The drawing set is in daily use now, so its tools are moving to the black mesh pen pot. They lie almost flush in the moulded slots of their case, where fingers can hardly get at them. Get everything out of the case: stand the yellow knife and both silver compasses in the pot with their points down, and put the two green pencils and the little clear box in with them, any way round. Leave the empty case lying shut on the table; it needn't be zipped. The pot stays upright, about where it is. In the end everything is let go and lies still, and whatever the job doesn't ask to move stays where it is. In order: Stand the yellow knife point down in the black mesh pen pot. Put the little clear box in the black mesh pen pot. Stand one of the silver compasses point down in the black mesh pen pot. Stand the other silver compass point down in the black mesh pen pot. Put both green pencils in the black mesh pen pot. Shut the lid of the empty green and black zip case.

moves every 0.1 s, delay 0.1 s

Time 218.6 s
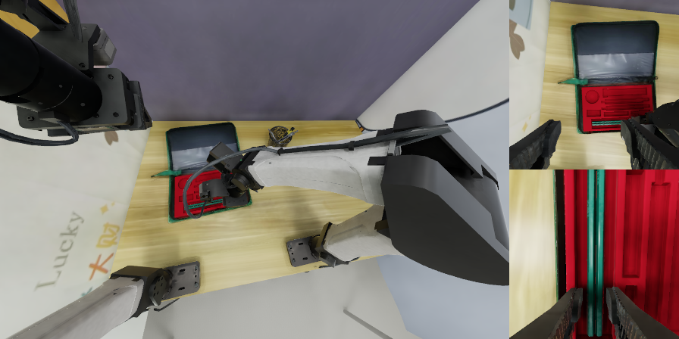C561 R487628282471595494476499597019 L449556297492589544598500519050

R500506501500500500493
R500506503501500500493
R500506503501500500494
R500506504501501500495
R500506504502501500495
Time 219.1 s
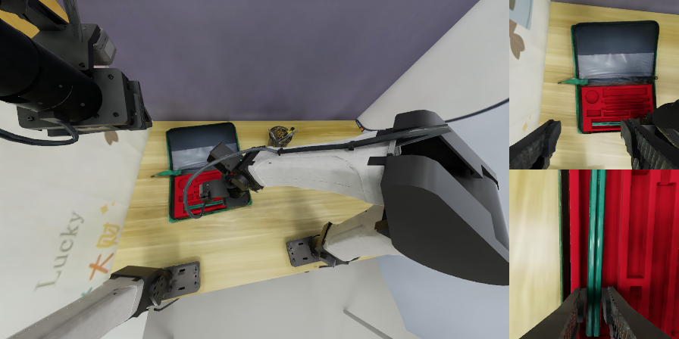C561 R487628281471595493476500597013 L449556297492589544598500519050

R500506504502500500495
R499501504502500500506
R499496504
R499487504
R499479504
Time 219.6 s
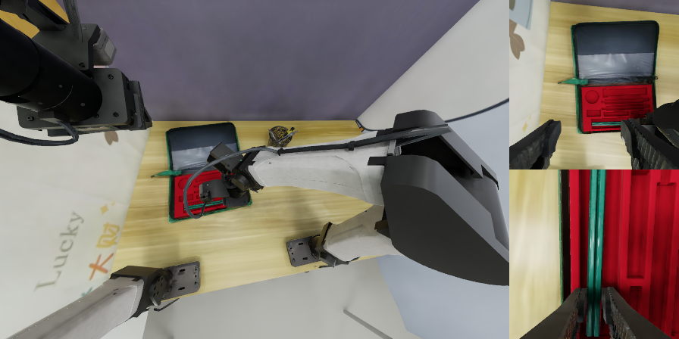C561 R487628281471595493476500597013 L449556297492589544598500519050

R498469505
R497460504
R496465504502500502500
R498475502
R500485500
